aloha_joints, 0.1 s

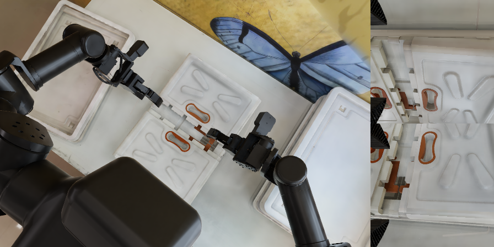R joints -28 -40 54 -96 -122 44 -51, 324 -56 120, 2 41 -91, 0 -91 -41, 105. L joints -19 49 -32 -79 85 69 -8, 319 223 96, -1 -64 -77, 0 -77 64, 105. Camera 147 -29 1157, 16 10 -98, 55 -83 0
[-0.334, 0.861, -0.564, -1.371, 1.488, 1.202, -0.146, 1.00, -0.489, -0.699, 0.942, -1.683, -2.121, 0.768, -0.890, 1.00]

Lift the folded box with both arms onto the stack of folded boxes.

[-0.388, 0.795, -0.647, -1.262, 1.342, 1.152, -0.273, 1.00, -0.465, -0.669, 0.965, -1.621, -2.043, 0.748, -0.818, 1.00]
